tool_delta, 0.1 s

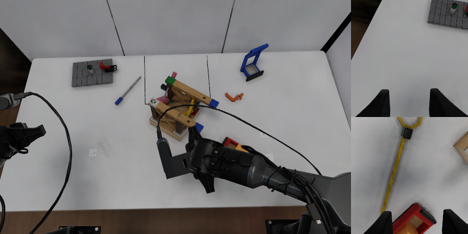R 47 690 196, -1 97 26, -26 -25 93, 41. L -381 549 228, -22 72 66, 95 0 32, 32. Camera 861, -2 90 43, 100 2 0

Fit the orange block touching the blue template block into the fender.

R469465525497474462500 L500500500500500500501
